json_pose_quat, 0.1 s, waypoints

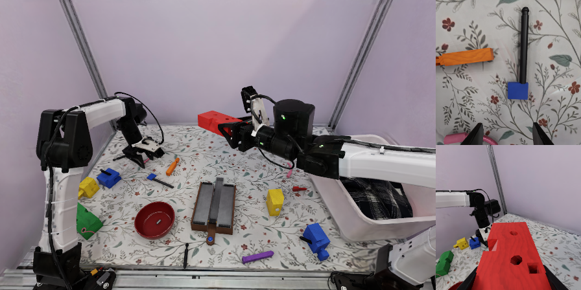R 294 -14 330, 68 72 -14, 70 -69 -17, 60. L 411 307 72, -12 -21 -97, -91 41 2, 50. Camera -172 9 649, 77 2 -64, 2 -100 -1
{"right": {"position": [0.294, -0.014, 0.330], "rotation": [0.312, -0.716, -0.236, -0.579], "gripper": 0.060}, "left": {"position": [0.411, 0.307, 0.072], "rotation": [0.107, 0.540, -0.833, 0.058], "gripper": 0.050}}

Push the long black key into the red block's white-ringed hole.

{"right": {"rotation": [0.315, -0.715, -0.240, -0.576], "gripper": 0.020}, "left": {"position": [0.404, 0.306, 0.070], "rotation": [0.118, 0.538, -0.833, 0.047], "gripper": 0.049}}
